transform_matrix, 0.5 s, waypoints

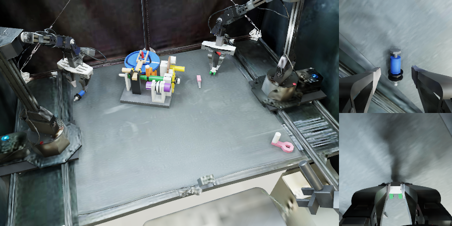R 231 -275 23, -20 15 -97, -62 -78 1, 17. L 246 342 53, 1 0 -100, -68 -73 0, 44. Camera -712 228 864, 64 -19 -74, -29 -96 0
right matrix: 0.755 -0.623 -0.205 0.231 -0.606 -0.782 0.146 -0.275 -0.251 0.014 -0.968 0.023; gripper: 0.017
left matrix: 0.733 -0.680 0.007 0.246 -0.680 -0.733 -0.004 0.342 0.008 -0.001 -1.000 0.053; gripper: 0.044

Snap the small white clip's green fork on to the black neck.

right matrix: 0.757 -0.626 -0.189 0.236 -0.607 -0.780 0.152 -0.272 -0.243 -0.001 -0.970 0.065; gripper: 0.000
left matrix: 0.732 -0.681 0.008 0.246 -0.681 -0.732 -0.003 0.342 0.008 -0.003 -1.000 0.053; gripper: 0.045
